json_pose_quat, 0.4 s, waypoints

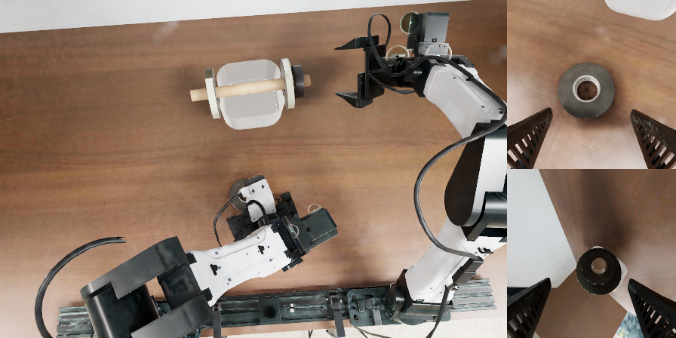R 492 -183 127, 45 66 -59, -77 -4 -64, 92. L 222 23 34, 60 22 -77, 35 -94 0, 92. Camera 60 30 791, 31 -1 -95, -7 -100 -1
{"right": {"position": [0.492, -0.183, 0.127], "rotation": [0.451, -0.721, 0.526, 0.014], "gripper": 0.092}, "left": {"position": [0.222, 0.023, 0.034], "rotation": [0.058, -0.925, -0.168, -0.335], "gripper": 0.092}}

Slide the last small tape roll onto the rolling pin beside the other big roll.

{"right": {"gripper": 0.093}, "left": {"position": [0.232, 0.035, 0.020], "rotation": [0.070, -0.926, -0.163, -0.333], "gripper": 0.093}}
